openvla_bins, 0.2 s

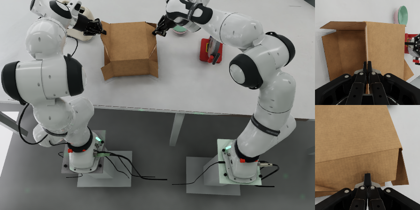R -14 -381 1261, -63 28 72, 9 -90 42, 0. L -272 -366 1207, 66 12 74, 74 -28 -61, 4. Camera 1129, 1 -41 -91

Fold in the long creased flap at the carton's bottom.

115 132 134 128 128 127 1 128 128 128 128 128 128 1
